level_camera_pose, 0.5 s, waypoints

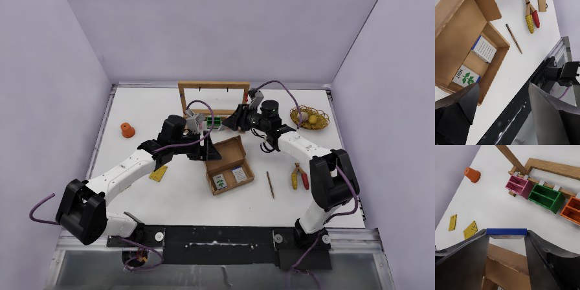R 53 787 559, -75 32 58, 64 59 50, 43. L -11 786 406, 80 52 30, 59 -69 -41, 66. Camera 974, 1 87 50, 100 -1 0
R513697390425532558564559550043 L497696351580552530559431459066

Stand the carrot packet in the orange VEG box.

R518699400464542583592529525031 L501708341542577548589455493067
